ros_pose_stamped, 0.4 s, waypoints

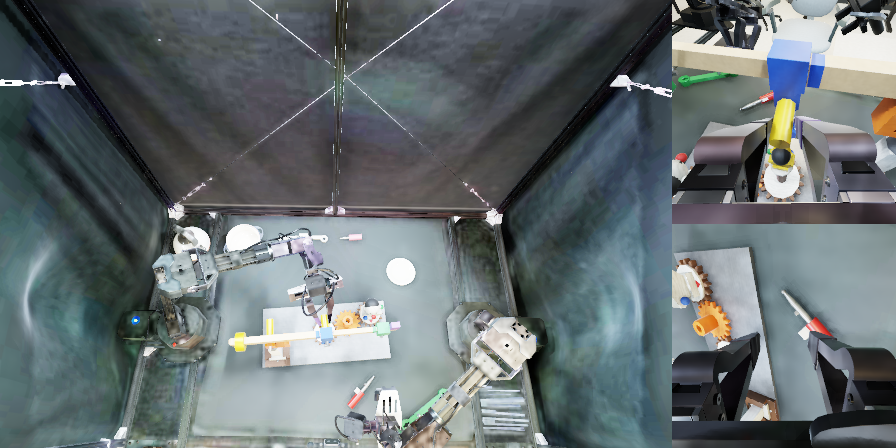R -199 -126 128, 49 13 -86, -87 2 -49, 39. L -6 28 207, -83 -25 -49, -30 96 1, 17. Camera -232 12 1256, 45 -1 -90, 1 -100 2
right_pose: {position: {x: -0.1991, y: -0.1263, z: 0.1280}, orientation: {x: -0.687, y: 0.678, z: -0.130, w: 0.226}}
right_gripper: {position: 0.0390}
left_pose: {position: {x: -0.0058, y: 0.0284, z: 0.2074}, orientation: {x: 0.132, y: -0.854, z: 0.070, w: 0.498}}
left_gripper: {position: 0.0170}

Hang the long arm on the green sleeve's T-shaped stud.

right_pose: {position: {x: -0.2333, y: -0.2320, z: 0.0920}, orientation: {x: -0.863, y: 0.504, z: -0.035, w: 0.029}}
right_gripper: {position: 0.0384}
left_pose: {position: {x: -0.0026, y: 0.0305, z: 0.2049}, orientation: {x: 0.139, y: -0.854, z: 0.069, w: 0.497}}
left_gripper: {position: 0.0000}
